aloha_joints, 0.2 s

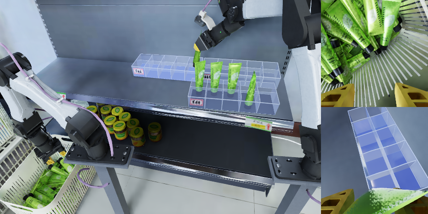R joints 26 122 103 -30 -33 -25, 454 13 612, 26 73 -63, 91 -40 -9, 36. L joints 73 145 61 -5 9 25, 119 608 246, 15 -5 -99, 72 -67 14, 38. Camera -416 1 1016, 75 17 -64, 16 -98 -8
[1.268, 2.537, 1.061, -0.095, 0.152, 0.445, 0.41, 0.454, 2.127, 1.794, -0.521, -0.573, -0.431, 0.39]

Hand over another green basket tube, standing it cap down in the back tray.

[1.325, 2.648, 1.026, 0.113, 0.011, 0.325, 0.40, 0.430, 2.095, 1.780, -0.536, -0.513, -0.452, 0.00]
